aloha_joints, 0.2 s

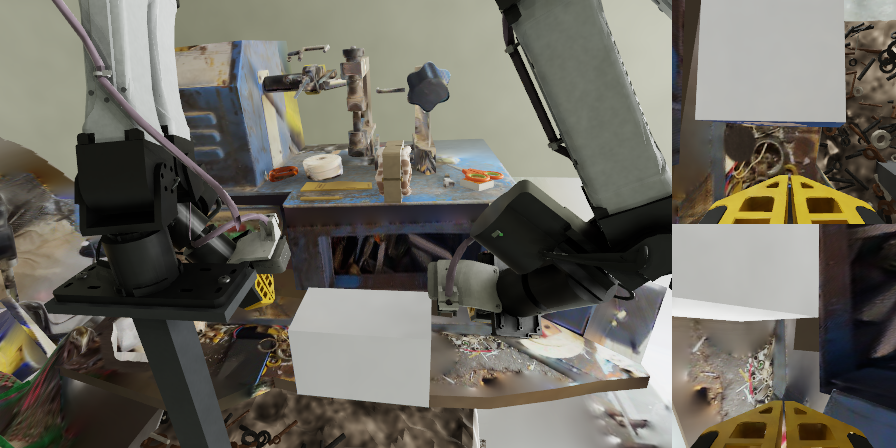R joints 79 135 17 66 33 -33, 142 -52 162, 63 41 -66, 72 0 69, 0. L joints 11 114 3 28 33 102, 136 246 164, 20 -51 -84, -97 -1 -23, 0. Camera -315 24 492, 89 21 -41, 18 -98 -9
[0.192, 1.986, 0.046, 0.492, 0.577, 1.776, 0.00, 1.374, 2.351, 0.304, 1.153, 0.575, -0.584, 0.00]

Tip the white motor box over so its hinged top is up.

[0.197, 2.006, 0.072, 0.499, 0.608, 1.820, 0.00, 1.382, 2.373, 0.332, 1.169, 0.578, -0.603, 0.00]
